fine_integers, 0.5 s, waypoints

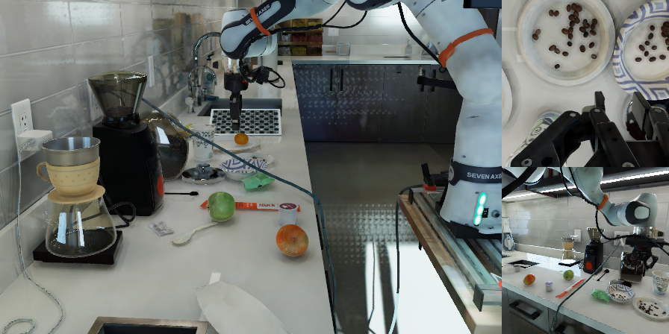R 595 -414 142, 2 -2 -100, -1 100 -2, 34. Camera 437 1143 490, 7 -95 -30, -100 -7 0
59531,-41367,14213,-120,31221,-237,3379

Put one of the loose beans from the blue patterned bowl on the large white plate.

57917,-40792,14775,9,31456,78,3330
